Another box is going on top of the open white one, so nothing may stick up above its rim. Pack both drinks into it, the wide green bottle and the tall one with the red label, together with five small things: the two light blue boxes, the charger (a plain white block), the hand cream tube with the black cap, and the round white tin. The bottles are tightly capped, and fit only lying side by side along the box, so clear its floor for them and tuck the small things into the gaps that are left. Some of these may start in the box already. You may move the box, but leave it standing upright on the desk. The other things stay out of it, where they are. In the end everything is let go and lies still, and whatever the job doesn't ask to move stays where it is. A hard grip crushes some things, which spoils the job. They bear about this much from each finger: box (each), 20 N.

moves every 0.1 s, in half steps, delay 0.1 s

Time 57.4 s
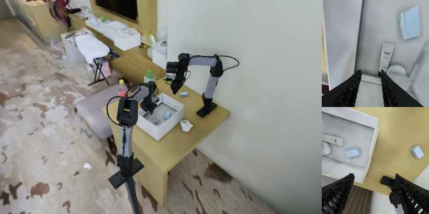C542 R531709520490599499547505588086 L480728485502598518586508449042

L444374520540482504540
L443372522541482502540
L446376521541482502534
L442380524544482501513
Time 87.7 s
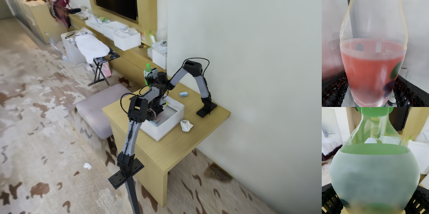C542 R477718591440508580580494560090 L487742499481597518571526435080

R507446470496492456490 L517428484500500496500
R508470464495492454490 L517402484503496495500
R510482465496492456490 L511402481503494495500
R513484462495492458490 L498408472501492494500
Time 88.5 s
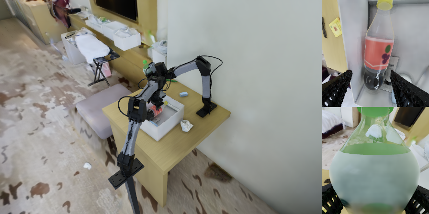C542 R479707583442532575571474566090 L487724498485597521576525440080

R520468458501492474490 L444420460507488490514
R524470449498490471490 L429424453505488489508
R522468457500492476490 L445442458502490492500
R528468456500492476490 L446450464502492490500
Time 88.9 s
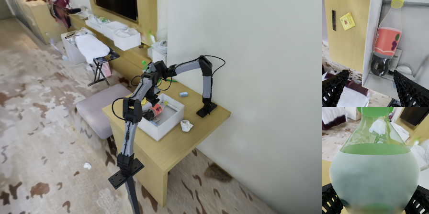C542 R480705576442540571564469570090 L477714494487596524581524447093

R531472453499492473490 L446464459498492490500
R535476446499492469490 L436464452496492489500
R530478455501494474490 L448462464500494491500
R537480454502494472490 L447466462500494491500
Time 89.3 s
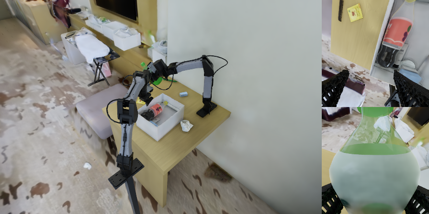C542 R481703568442547567556464574090 L466710491489597523586521454093

R542484453501494470490 L446476455496494489500
R546484444498492466490 L434484449495490487500
R542482458499494473490 L445480461498492490500
R545484457499494473490 L449484463499492488500
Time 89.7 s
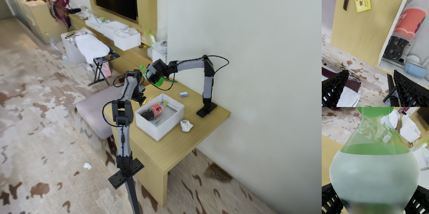C542 R483702560444555562546459579090 L455708486491597520591517462093

R548490454498492471490 L451492464497494488500
R552492442497490465490 L441502457493490486500
R546494455498492472490 L455496468496494489500
R549502448497490465490 L467492471498496490500
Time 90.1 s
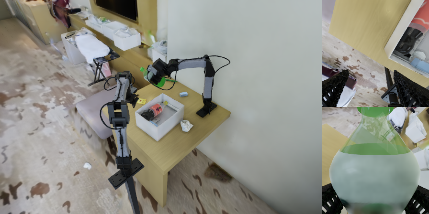C542 R485700551445562556537457583090 L443709481493598516595511471093

R556512442495486458490 L473492472499498488500
R552514451496488461490 L482492474498500490500
R551524440496482456490 L487488481499502493500
R556538433493480448490 L506486487503506495500
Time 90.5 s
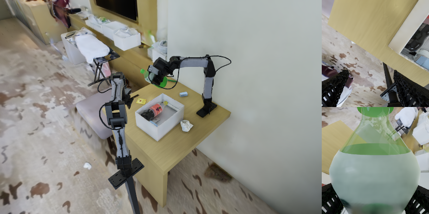C542 R488696542446569549526458587090 L437710479496599514597508476093

R552542451498486453490 L515486487503508495500
R551548444496480447490 L515486487502506496500
R556554442496476443490 L514484489502506496500
R559554431495470440490 L514484489502506496500
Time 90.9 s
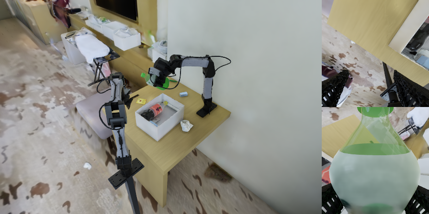C542 R492696532449577539512461591090 L436710479497599514597507475093

R564556422493464439490 L511484490502506496500
R569556420492460437490 L509488491
R571558425492458437490 L506494492
R572560428492456437490 L504498495
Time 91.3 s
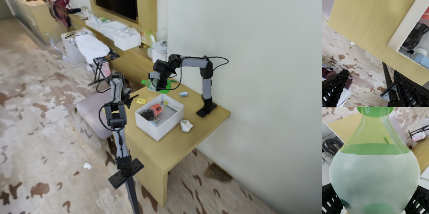C542 R494698518455586525491468594090 L437709478498599515596506474093

R574562427491454438490
R576562428491450440490
R577560426490448442490
R577558426487448443490
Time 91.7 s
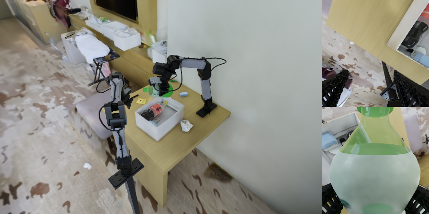C542 R498701506464593509468479592090 L438709477499599514596505473093

R577556426486448445490
R571552447492460452490
R572550456493464455490
R572548461494466457490
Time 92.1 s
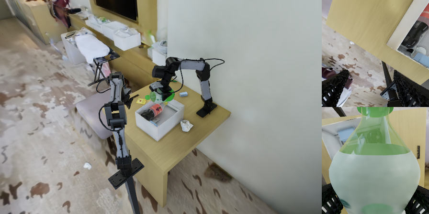C542 R501703495472596495448489585090 L438709477499599514596505473093

R572548461494466457490
R569548466496470456490
R567550470496474456490
R566550478498476457490
